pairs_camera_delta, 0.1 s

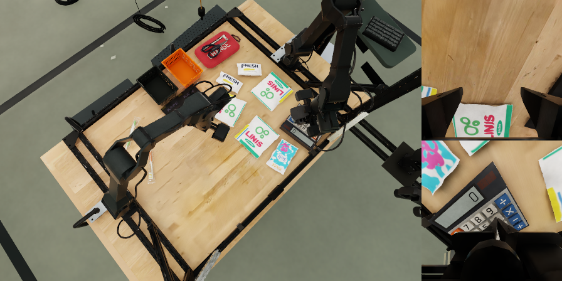R 382 -90 898, 1 23 97, -21 -95 23, 0. L -25 -44 841, 2 20 98, -89 -44 11, 77. Camera 888, 0 -25 -97

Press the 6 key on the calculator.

R: position x=+0 y=+2 z=+8 rotation rx=+0.0 ry=+0.0 rz=+0.2 | L: position x=-16 y=+6 z=+0 rotation rx=-0.3 ry=+0.5 rz=+3.4 grip=+1
